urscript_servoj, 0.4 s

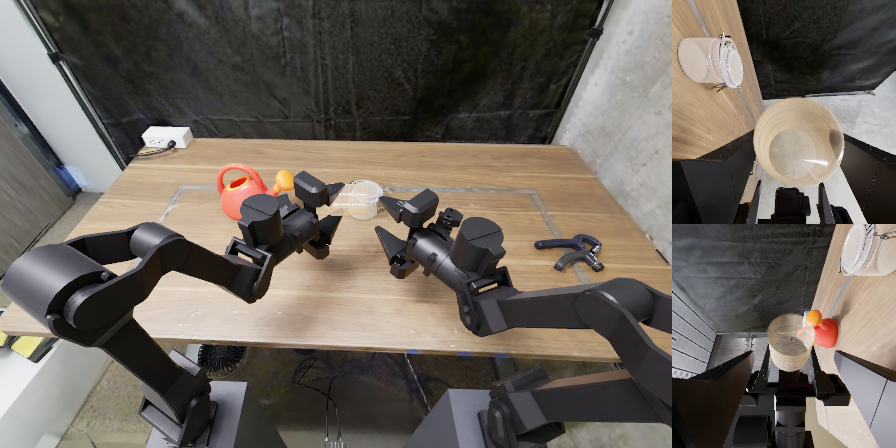R joints 22 77 15 62 -20 90, 309 -60 189, 74 67 0, 0 0 -100, 75. L joints -27 91 26 64 15 -90, 352 20 189, 75 -67 0, 0 0 100, 62. Camera -117 11 612, 69 3 -72, 3 -100 0
servoj([0.3857, 1.3390, 0.2611, 1.0784, -0.3519, 1.5689]) # right
rq_move(34) # right
servoj([-0.4681, 1.5827, 0.4583, 1.1231, 0.2591, -1.5750]) # left
rq_move(71) # left

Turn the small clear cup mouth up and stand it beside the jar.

servoj([0.4262, 1.4408, 0.3338, 1.1079, -0.3158, 1.5750]) # right
rq_move(50) # right
servoj([-0.4679, 1.5821, 0.4608, 1.1227, 0.2591, -1.5750]) # left
rq_move(79) # left
